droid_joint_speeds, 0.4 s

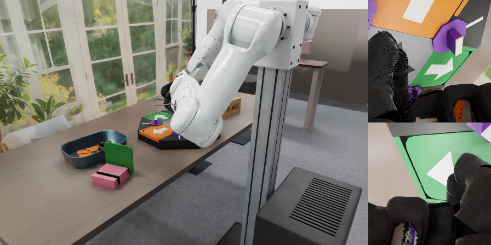R joints 9 -87 -82 -70 16 -7 -37, 534 -66 86, -16 11 -98, -75 -66 5, 0, tips 6 -150 186, 8 -140 173, 0 -131 118, 8 -123 102, 20 -127 101. L joints 78 -50 -45 -114 86 -9 -30, 393 57 99, 1 1 -100, 86 -50 0, 0, tips -13 156 183, -5 147 170, -19 132 96, -3 134 89, 8 132 78. Camera -325 938 550, 56 -73 -38, -79 -61 0

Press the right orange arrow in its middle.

[0.26, 0.09, -0.08, -0.47, -0.02, 0.27, 0.06, 1.00, 0.000, 0.000, 0.000, 0.000, 0.000, 0.000, 0.000, 0.000, 0.000, 0.000, 0.000, 0.000, 0.000, 0.000, 0.000, 0.14, -0.10, 0.17, -0.18, 0.23, 0.17, -0.17, 1.00, 0.000, 0.000, 0.000, 0.000, 0.000, 0.000, 0.000, 0.000, 0.000, 0.000, 0.000, 0.000, 0.000, 0.000, 0.000]
